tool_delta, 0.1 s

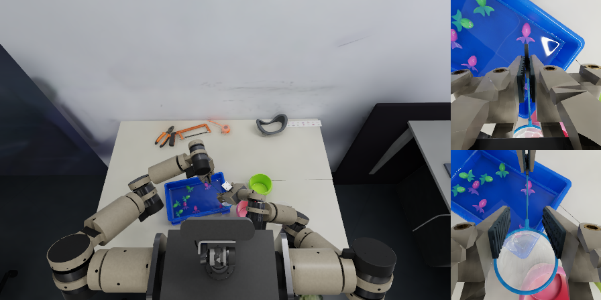R -30 1062 436, -40 83 40, 71 0 71, 34. L -97 1089 504, 7 100 2, 71 -6 70, 4. Camera 1241, -1 85 52, 100 2 0

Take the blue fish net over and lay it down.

R499500507500500500480 L500500500500500500497
